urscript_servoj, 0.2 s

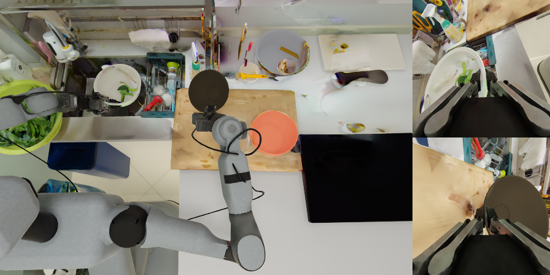R joints -127 15 106 112 8 -4 -64, 438 -433 159, 59 19 -78, 80 -3 60, 7. L joints 140 47 -100 -108 -53 21 23, 490 -51 122, 28 -64 -71, -92 4 -40, 10. Camera 39 -426 1109, 28 -1 -96, -2 -100 0
servoj([-2.2108, 0.2682, 1.8439, 1.9579, 0.1375, -0.0755, -1.1177]) # right
rq_move(238) # right
servoj([2.4395, 0.8156, -1.7471, -1.8817, -0.9325, 0.3646, 0.4045]) # left
rq_move(229) # left

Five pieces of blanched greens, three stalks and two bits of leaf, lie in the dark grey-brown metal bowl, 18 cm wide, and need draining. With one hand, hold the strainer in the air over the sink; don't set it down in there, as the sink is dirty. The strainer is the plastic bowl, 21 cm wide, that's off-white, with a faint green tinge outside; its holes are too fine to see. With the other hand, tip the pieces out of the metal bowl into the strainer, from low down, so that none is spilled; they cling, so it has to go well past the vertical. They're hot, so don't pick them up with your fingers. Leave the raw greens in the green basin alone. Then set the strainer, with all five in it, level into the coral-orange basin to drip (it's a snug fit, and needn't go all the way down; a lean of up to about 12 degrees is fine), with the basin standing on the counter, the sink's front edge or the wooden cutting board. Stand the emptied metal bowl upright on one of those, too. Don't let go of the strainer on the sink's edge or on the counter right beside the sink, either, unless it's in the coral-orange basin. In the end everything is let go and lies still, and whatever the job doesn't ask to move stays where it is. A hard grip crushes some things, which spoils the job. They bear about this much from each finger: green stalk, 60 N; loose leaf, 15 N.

servoj([-2.2109, 0.2539, 1.8220, 1.8454, 0.2318, -0.1070, -1.1309]) # right
rq_move(255) # right
rq_move(255) # left
